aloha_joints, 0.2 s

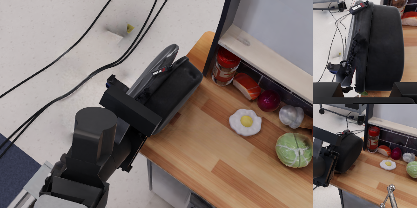R joints 24 51 1 10 11 17, 205 72 14, 76 14 -63, 10 -99 -10, 25. Camera 66 -108 785, 27 22 -94, 63 -77 0
[0.424, 0.897, 0.017, 0.182, 0.185, 0.289, 0.34]

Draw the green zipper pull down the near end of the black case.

[0.443, 0.666, 0.118, -0.208, 0.190, 0.310, 0.33]
